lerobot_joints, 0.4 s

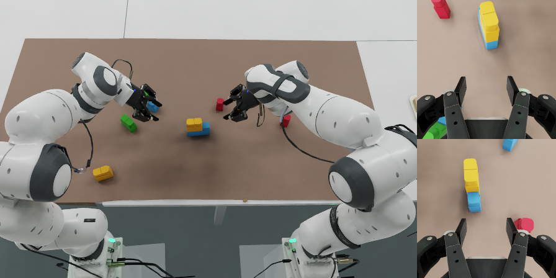R joints 16 -3 7 -135 59 137 -110, 462 -90 126, 2 65 -76, 100 -1 2, 61. L joints 0 -5 -17 -135 -50 123 118, 457 172 120, -8 -63 -78, -99 15 -2, 61. Camera -180 0 1181, 44 -2 -90, -1 -100 2
{"right_j1.pos": 16.1, "right_j2.pos": -3.0, "right_j3.pos": 6.7, "right_j4.pos": -135.3, "right_j5.pos": 59.3, "right_j6.pos": 136.6, "right_j7.pos": -109.7, "right_grip.pos": 70, "left_j1.pos": 0.5, "left_j2.pos": -4.7, "left_j3.pos": -17.1, "left_j4.pos": -134.7, "left_j5.pos": -50.3, "left_j6.pos": 122.6, "left_j7.pos": 118.2, "left_grip.pos": 70}

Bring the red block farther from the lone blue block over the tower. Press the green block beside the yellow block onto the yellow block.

{"right_j1.pos": 12.6, "right_j2.pos": -5.8, "right_j3.pos": 3.6, "right_j4.pos": -134.4, "right_j5.pos": 53.8, "right_j6.pos": 132.2, "right_j7.pos": -104.9, "right_grip.pos": 69, "left_j1.pos": 5.1, "left_j2.pos": 3.4, "left_j3.pos": -11.9, "left_j4.pos": -123.6, "left_j5.pos": -36.8, "left_j6.pos": 108.2, "left_j7.pos": 127.7, "left_grip.pos": 70}
